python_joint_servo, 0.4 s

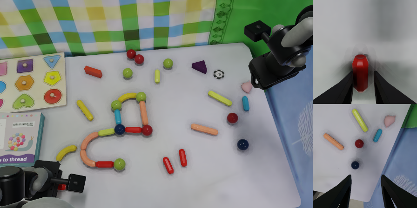R joints -94 63 -89 -101 112 61 19, 377 -255 255, 17 0 -99, 32 -95 5, 40. L joints -46 88 -88 -122 -19 18 -39, 228 312 16, 0 -1 -100, -98 20 0, 27. Camera 43 40 830, 46 -5 -89, -11 -99 0
right.servo_j([-1.641, 1.104, -1.561, -1.760, 1.957, 1.060, 0.332])
right.gripper.move(0.040)
left.servo_j([-0.811, 1.533, -1.538, -2.130, -0.327, 0.321, -0.677])
left.gripper.move(0.027)

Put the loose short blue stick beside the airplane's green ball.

right.servo_j([-1.551, 0.950, -1.634, -1.527, 2.040, 0.966, 0.338])
right.gripper.move(0.041)
left.servo_j([-0.810, 1.527, -1.533, -2.125, -0.328, 0.324, -0.679])
left.gripper.move(0.011)
